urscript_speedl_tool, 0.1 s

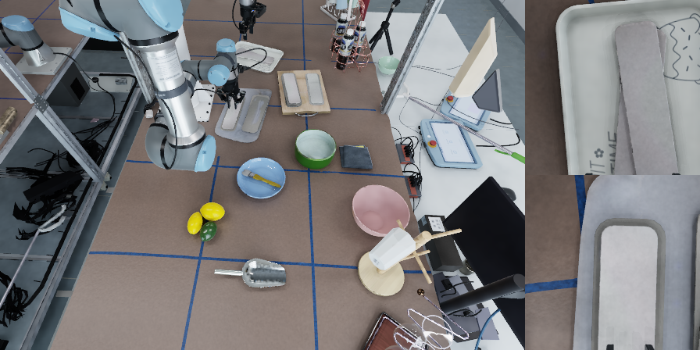R -146 959 1063, 0 100 0, 98 0 -18, 30. L -81 891 1564, 0 100 0, -47 0 -88, 68. Camera 1007, 0 83 56, 100 0 0

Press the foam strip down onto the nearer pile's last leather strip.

speedl(in_tool([0.003, -0.003, 0.037, 0.00, 0.00, 0.00]), a=5) # right
rq_move(167) # right
speedl(in_tool([0.000, 0.000, 0.000, 0.00, 0.00, 0.00]), a=5) # left
rq_move(56) # left
